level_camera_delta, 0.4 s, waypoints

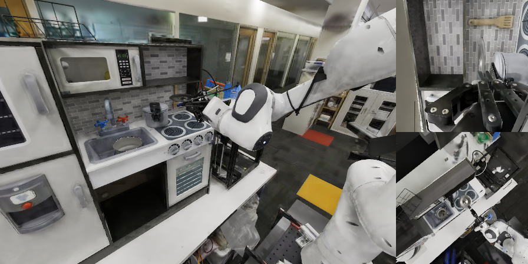R -18 216 651, -59 -3 80, -2 100 3, 5. Camera 910, 2 48 88, 100 -5 0

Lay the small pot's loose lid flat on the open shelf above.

R480430549500503500495
